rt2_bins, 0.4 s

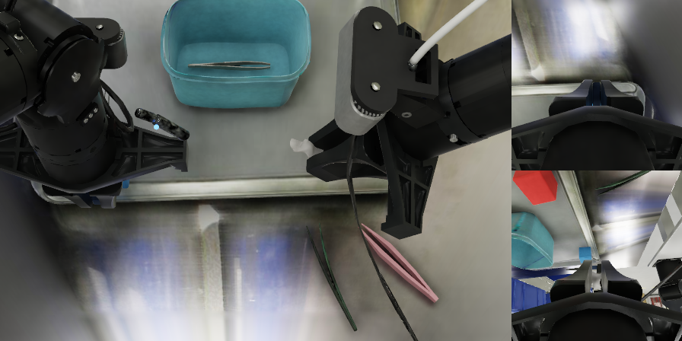R 252 -77 142, 3 65 -76, -99 12 6, 11. L 255 113 71, -1 -2 -100, 3 100 -2, 9. Camera -4 2 713, 39 -3 -92, -3 -100 3

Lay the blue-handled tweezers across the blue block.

0 128 128 128 128 128 128 243 128 128 128 127 128 127 255
